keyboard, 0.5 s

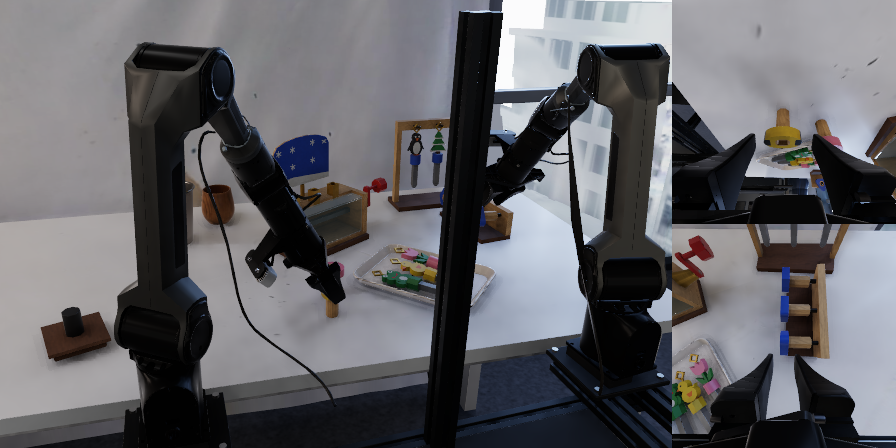R 326 419 1110, -27 85 45, 93 10 36, 26. L -13 466 829, 44 88 17, -36 0 93, 74. Camera 528, 0 40 92, 100 0 0

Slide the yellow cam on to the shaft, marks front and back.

L> d2 f5
